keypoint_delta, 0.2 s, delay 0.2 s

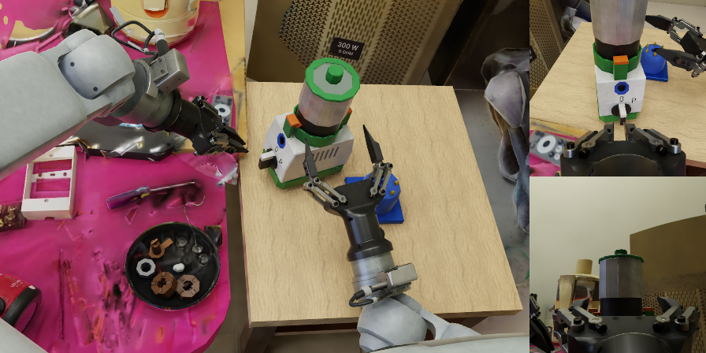R 205 702 508, -31 -34 89, 95 0 32, 96. L 70 774 522, 68 71 18, 28 -3 -96, 13. Camera 869, 12 85 51, 99 -14 0

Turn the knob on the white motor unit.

done
